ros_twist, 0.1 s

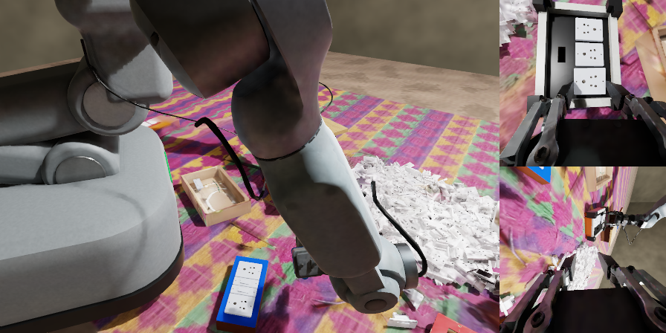R 344 -326 170, 37 78 -51, 4 54 84, 43. L 425 102 60, -13 -48 -87, -99 9 10, 58. Camera -5 -793 663, 28 81 -51, 95 -32 0

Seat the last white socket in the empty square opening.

right_twist: {linear: {x: 0.000, y: 0.000, z: 0.000}, angular: {x: 0.00, y: 0.00, z: 0.00}}
right_gripper: {position: 0.044}
left_twist: {linear: {x: -0.012, y: -0.011, z: -0.020}, angular: {x: 0.31, y: -0.32, z: 0.01}}
left_gripper: {position: 0.016}
